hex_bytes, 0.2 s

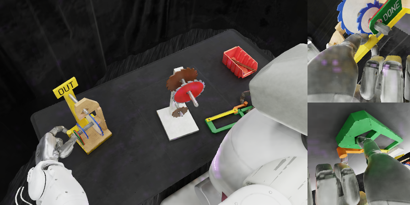R 441 945 617, -33 94 -8, 24 0 -97, 36, tips -47 -73 199, -46 -120 200, -24 -78 98, -3 -82 92, 18 -87 80. L -291 773 391, 35 59 73, -90 0 43, 16, tips -42 80 194, -42 103 194, -25 75 101, -5 78 96, 15 81 86. Camera 960, 1 83 56, 100 -1 0

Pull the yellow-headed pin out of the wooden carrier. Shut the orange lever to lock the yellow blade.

7F781E7FE8307FE859B638008008008008008008008008008008008008008008007737F17887FF82580CFFF800800800800800800800800800800800800800800800
